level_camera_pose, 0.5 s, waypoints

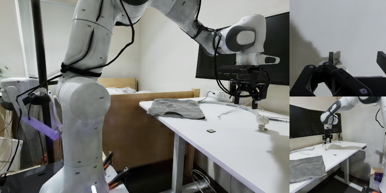R 433 147 587, 9 99 5, -30 -2 95, 74. Camera 261, 0 19 98, 100 -1 0
R608537397509599505470498595074

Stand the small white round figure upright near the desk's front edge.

R626540398502600500473500596074
